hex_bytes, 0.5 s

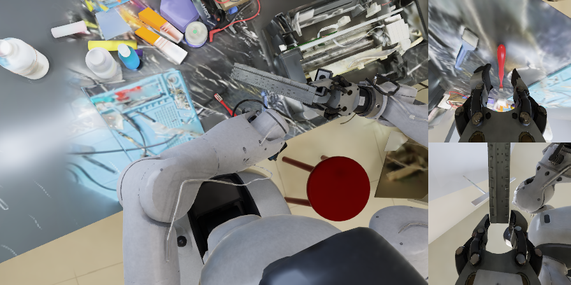R 295 742 106, -97 -22 6, -14 38 -91, 43. L 188 1012 57, -2 99 15, -73 9 -68, 41. Camera 1039, 10 99 0, 99 -10 0

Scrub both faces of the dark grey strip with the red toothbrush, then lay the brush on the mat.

800800800800800800FFF8138098AB800800800AAD
